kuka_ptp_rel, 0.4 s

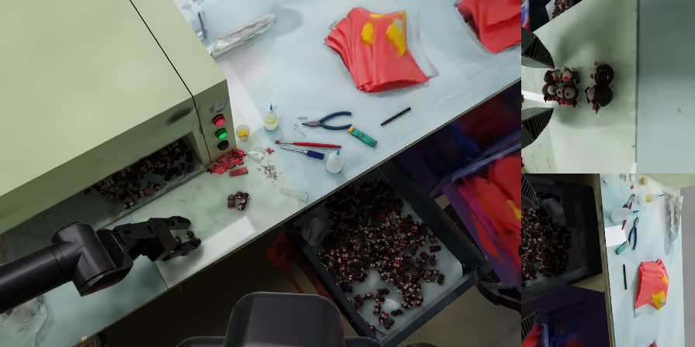R joints 36 -25 -78 -153 -27 69 71, 261 -436 201, 76 31 -58, 39 -92 2, 94. L joints -147 76 -169 -134 -108 -26 6, 352 208 22, 32 -51 -79, 85 52 1, 44. Camera 51 16 1142, 38 2 -92, 1 -100 -2

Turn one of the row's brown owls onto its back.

L: PTP_REL {A1 -0.60, A2 22.26, A3 2.69, A4 -2.13, A5 -15.00, A6 -8.50, A7 7.81}
L: GRIP(23.9)
